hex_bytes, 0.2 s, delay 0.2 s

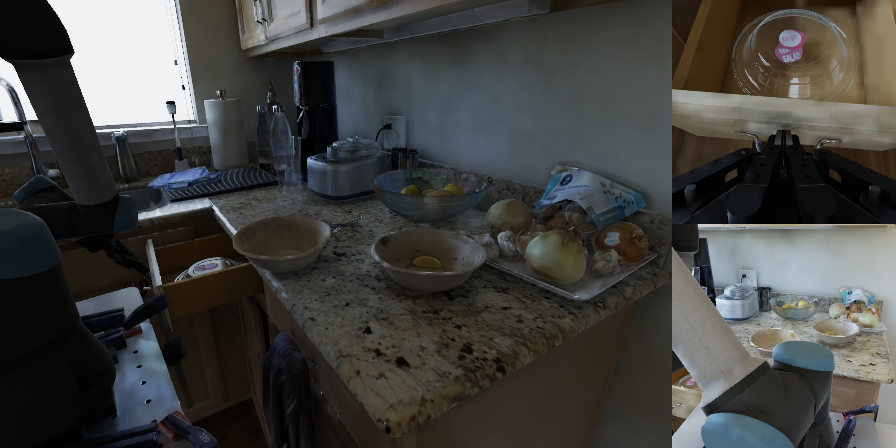R -525 428 842, 47 83 30, 56 -2 -83, 1. Camera 350, -1 36 93, 100 4 0

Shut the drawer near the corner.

98A7C59917609708C6FEB
